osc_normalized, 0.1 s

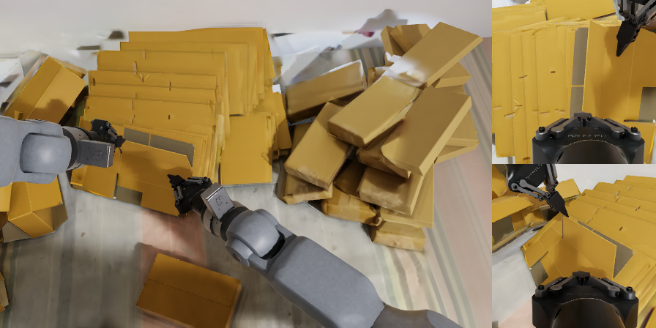R 510 280 67, 49 75 -44, 84 -54 0, 0. L 545 389 128, 59 -7 -81, -81 -5 -59, 0. Camera 101 6 995, 46 11 -88, 23 -97 0

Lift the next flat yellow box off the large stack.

[0.000, 0.000, 0.000, 0.000, 0.000, 0.000, 1.00, -0.019, 0.000, -0.002, 0.000, 0.000, 0.000, 1.00]
